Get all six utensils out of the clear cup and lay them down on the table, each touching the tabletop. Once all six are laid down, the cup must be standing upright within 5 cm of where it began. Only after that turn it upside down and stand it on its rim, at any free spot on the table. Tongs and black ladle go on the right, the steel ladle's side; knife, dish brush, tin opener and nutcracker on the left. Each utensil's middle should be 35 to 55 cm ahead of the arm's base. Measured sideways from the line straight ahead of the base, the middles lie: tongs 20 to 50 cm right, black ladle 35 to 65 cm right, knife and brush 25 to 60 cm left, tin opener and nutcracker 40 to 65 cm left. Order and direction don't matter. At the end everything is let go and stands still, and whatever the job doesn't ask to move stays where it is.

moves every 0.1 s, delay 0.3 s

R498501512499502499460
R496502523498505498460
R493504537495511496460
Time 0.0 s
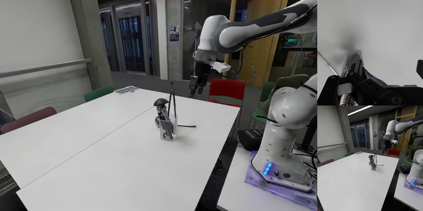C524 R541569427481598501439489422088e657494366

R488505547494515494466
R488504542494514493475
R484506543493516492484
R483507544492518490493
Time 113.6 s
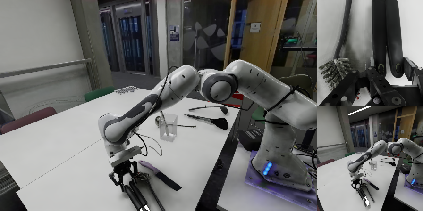C524 R458656371527589463419501441047e548543393

R497508495500504501490
R498506496500504501490
R498506496500504500490
R499506496500504500490
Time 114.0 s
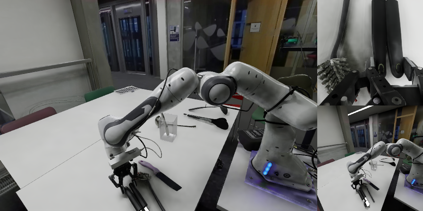C524 R458658370528589463419500441047e547544393

R500505497500503500490
R501504498
R502502499
R502501499
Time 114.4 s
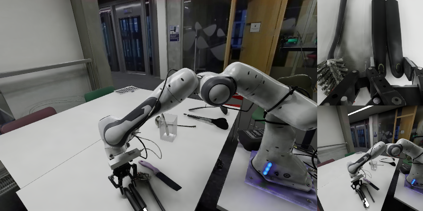C524 R457659369526588461418499443047e547545393

R502500500
R502499500
R502499501
R502499502
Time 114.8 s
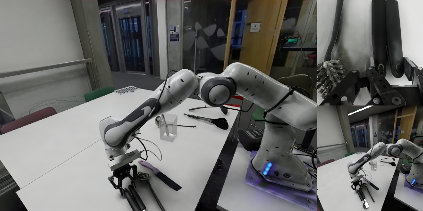C524 R457659369526588461417499444047e547545393

R501498502
R501498502
R501498501
R501498501
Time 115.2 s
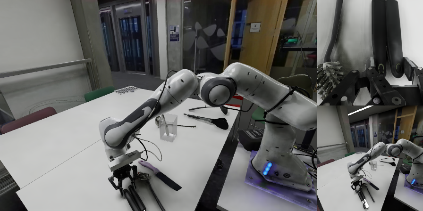C524 R457659369526589462417500444047e547545392

R502498501
R502498500
R501498500
hold
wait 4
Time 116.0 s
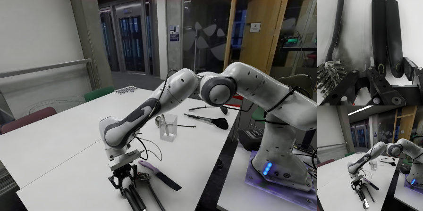C524 R458659369526589462417500444047e547544392

R501501500500500500520
R500500500500500500520
R500500500500500500520
R500500500500500500513
R501502500500500500505
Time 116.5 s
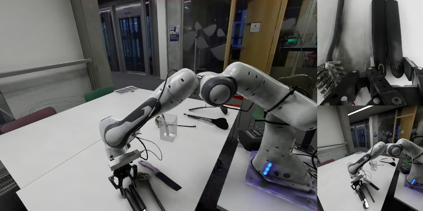C524 R458659369526589462417500444054e547544392

R501503500
R501503500
hold
hold
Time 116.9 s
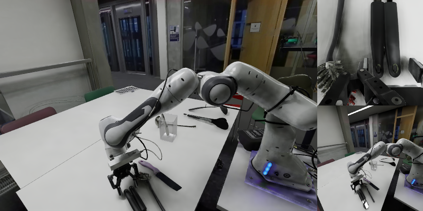C524 R458659369526589462417500444067e547544392

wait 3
R499491501
R500481501
R507465508500504500500
R516452514500508500500
R525446522500515500500
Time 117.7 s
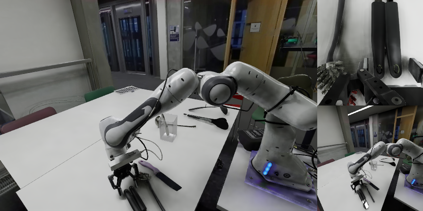C524 R457657369525589462417500444067e549541393

R531445527500520500500
R536450529501524500500
R539455529501526500500
R540459528501527500500
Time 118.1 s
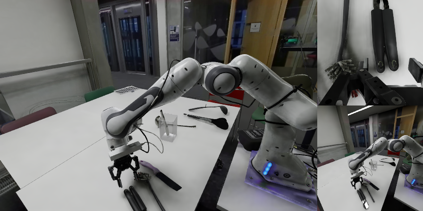C524 R460643375519589459410498456067e555528394

R540462527501528500500
R539463528501528500500
R537464529501528500500
R536464530500528501500
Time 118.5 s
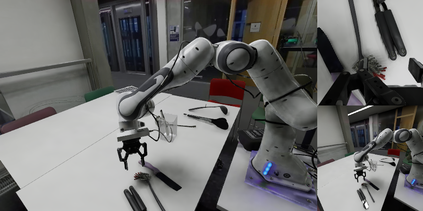C524 R469632385507590456402498481067e566512396

R534465530500528501500
R533467531500528501500
R531468531500527501500
R523475521500520501500
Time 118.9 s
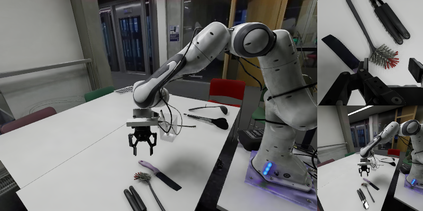C524 R478623395494590457400497509067e579500396

R521476521500520502500
R519475523500522502500
R514480518500518501500
R516478523500519501500
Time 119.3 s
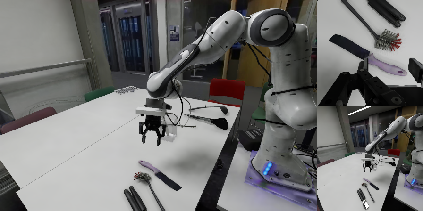C524 R486617404483590461405496531067e590493396

R516476527500521502500
R512480522500517502500
R514478525500519502500
R514477528499521502500
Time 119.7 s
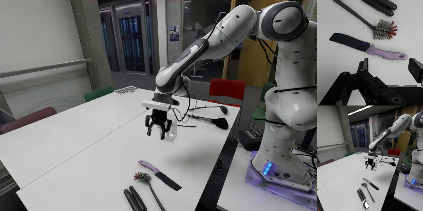C524 R491613412476591466413495548067e599490395

R510480522499517502500
R512479526499518502500
R512479530500521502500
R508482524500517502500
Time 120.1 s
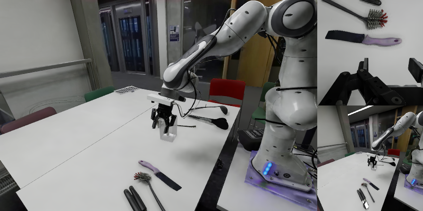C524 R496609420469591472423494564067e606488395

R510482528500518502500
R510481533500521502500
R507484527500517502500
R508484532500518502500
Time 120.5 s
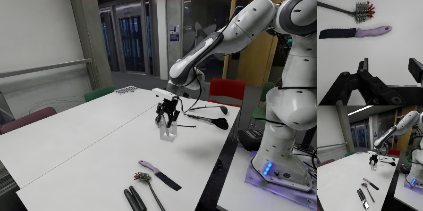C524 R500606428464590477434492575067e611486394

R508484536501520502500
R504486529501516501500
R504487533501518501500
R503488538501520501500
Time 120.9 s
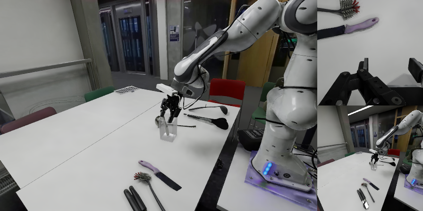C524 R504603439458590487453491588067e615486394

R502489531501516501500
R501491536500517501500
R499492540500520501500
R497493534501516501500
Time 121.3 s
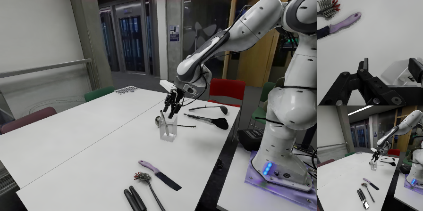C524 R507602448455589495470490595067e617486394

R494497535501516501500
R490501535501516501500
R489503535501516500500
R488503528501512500500
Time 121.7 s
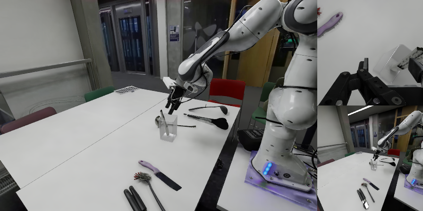C524 R509601458453588504487489599067e616486395

R485502526500510500500
R484501524500509500500
R483500524500508500500
R483500523501507500500
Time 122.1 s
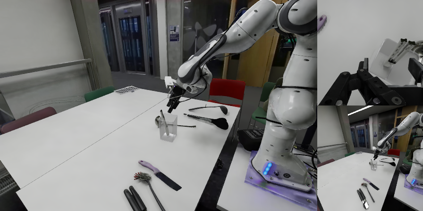C524 R509602464454588510500489599067e614486396

R484500521501506500500
R484500520501506500500
R485500519500506500500
R485499519500506500500
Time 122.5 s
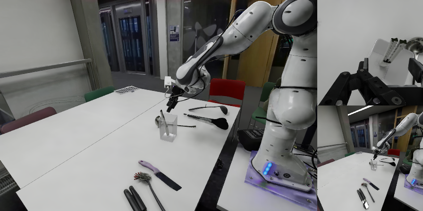C524 R508603468455588513508489599067e611487397

R485499517500504500500
R486498514
R486498512
R487497510
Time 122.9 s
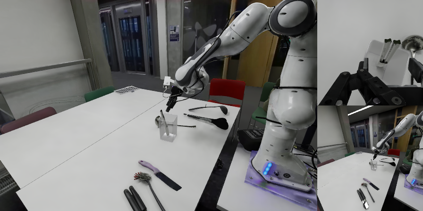C524 R508604471455588515513489599067e609487398

R487497510
R487497510
R489498508
R492500505
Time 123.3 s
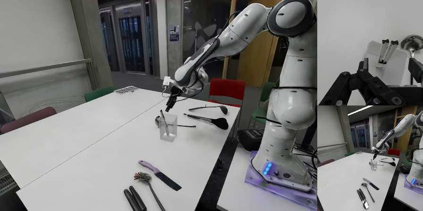C524 R507604471455588516513489599067e608487399

R496501502
hold
R501500498
R501499497
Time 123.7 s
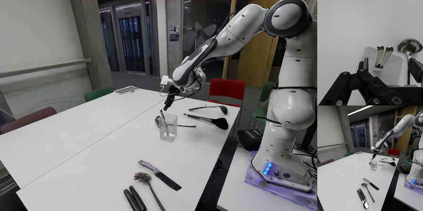C524 R504603474456588517514488598067e606488400

R501499496
R501499496
R501498497
R502498497
R502498498
